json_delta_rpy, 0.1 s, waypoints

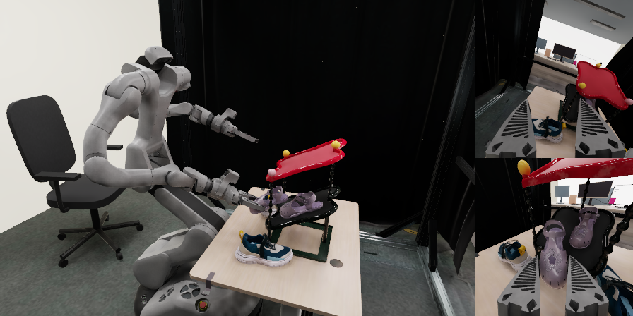R 468 -6 145, 76 48 -44, 54 -84 1, 72. L 359 269 346, 94 2 -35, 14 -94 31, 119. Camera 780 -1136 786, -32 88 -34, 94 34 0

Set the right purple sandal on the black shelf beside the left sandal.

{"right": {"position": {"x": 21.3, "y": 29.1, "z": 10.0}, "rotation": {"roll": 1.2, "pitch": -0.9, "yaw": -6.2}, "grip": 0.54}}
